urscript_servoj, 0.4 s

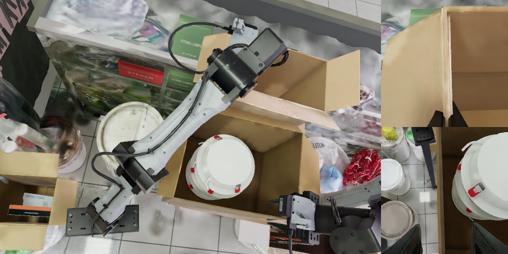R joints 109 55 78 -78 20 25, -11 -100 285, 16 61 -77, 97 -22 3, 45. L joints -50 119 146 -80 -23 -28, 355 -11 325, 66 -17 -74, -25 -97 0, 4. Camera -5 206 892, 31 -19 -93, -6 -98 18
servoj([1.9024, 0.9596, 1.3553, -1.3692, 0.3554, 0.4347]) # right
rq_move(139) # right
servoj([-0.8764, 2.0682, 2.5428, -1.4021, -0.4093, -0.4851]) # left
rq_move(245) # left

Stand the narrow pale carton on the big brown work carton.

servoj([1.9024, 0.9585, 1.3549, -1.3667, 0.3539, 0.4305]) # right
rq_move(141) # right
servoj([-0.8922, 2.1106, 2.5693, -1.4164, -0.4551, -0.5033]) # left
rq_move(255) # left
